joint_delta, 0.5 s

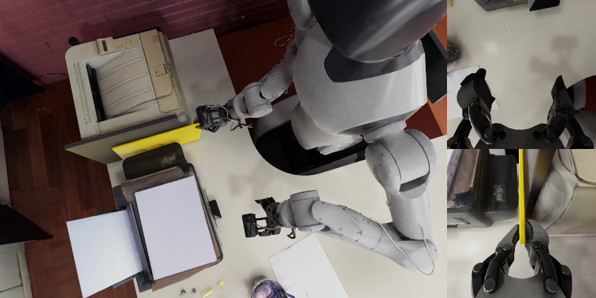R joints -93 -89 58 -123 -114 31 57, 421 -110 203, 87 -10 -49, -9 -99 5, 9. L joints 93 -37 -84 -137 45 28 -81, 324 271 189, 40 -6 -91, -17 -99 -1, 97. Camera 439 215 1193, -8 -21 -98, -94 35 0

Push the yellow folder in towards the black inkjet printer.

R521484517520508484495491 L500500500500500500500499
